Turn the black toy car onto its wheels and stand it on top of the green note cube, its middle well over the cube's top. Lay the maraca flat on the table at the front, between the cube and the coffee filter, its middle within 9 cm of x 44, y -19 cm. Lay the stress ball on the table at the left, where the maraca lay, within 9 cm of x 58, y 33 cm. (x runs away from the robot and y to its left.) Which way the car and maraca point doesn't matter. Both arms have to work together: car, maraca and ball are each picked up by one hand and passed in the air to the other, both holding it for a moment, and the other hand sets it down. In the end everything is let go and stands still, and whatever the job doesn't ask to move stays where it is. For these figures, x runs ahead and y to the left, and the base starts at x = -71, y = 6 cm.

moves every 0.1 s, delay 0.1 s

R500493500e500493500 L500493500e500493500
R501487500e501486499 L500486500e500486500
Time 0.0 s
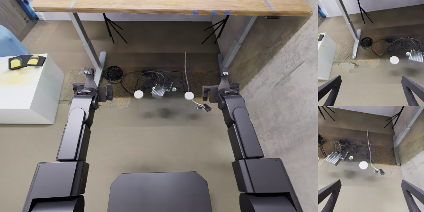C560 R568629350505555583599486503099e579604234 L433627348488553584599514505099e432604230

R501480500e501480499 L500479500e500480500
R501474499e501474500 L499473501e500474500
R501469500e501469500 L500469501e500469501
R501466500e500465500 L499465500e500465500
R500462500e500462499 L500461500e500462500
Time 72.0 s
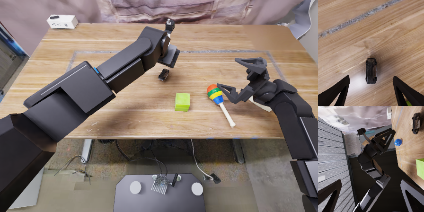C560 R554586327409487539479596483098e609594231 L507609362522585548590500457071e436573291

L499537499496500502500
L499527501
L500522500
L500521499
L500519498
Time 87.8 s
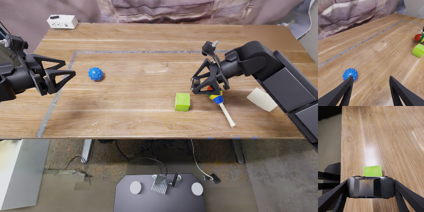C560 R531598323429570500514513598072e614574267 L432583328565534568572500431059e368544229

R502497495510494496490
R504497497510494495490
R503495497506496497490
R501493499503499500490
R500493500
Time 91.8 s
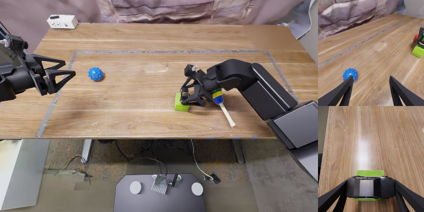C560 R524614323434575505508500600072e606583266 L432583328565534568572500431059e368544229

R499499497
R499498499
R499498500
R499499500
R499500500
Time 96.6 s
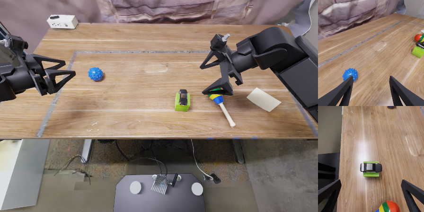C560 R535588321433574506507499600099e620568267 L432583328565534568572500431059e368544229

hold
hold
hold
hold
hold
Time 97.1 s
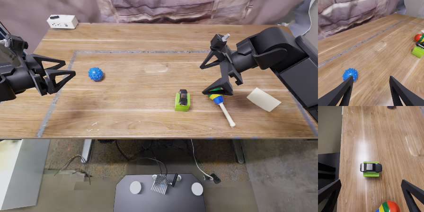C560 R535588321433574506507499600099e620568267 L432583328565534568572500431059e368544229

hold
hold
hold
hold
hold
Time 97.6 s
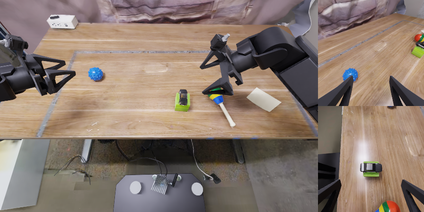C560 R535588321433574506507499600099e620568267 L432583328565534568572500431059e368544229

done
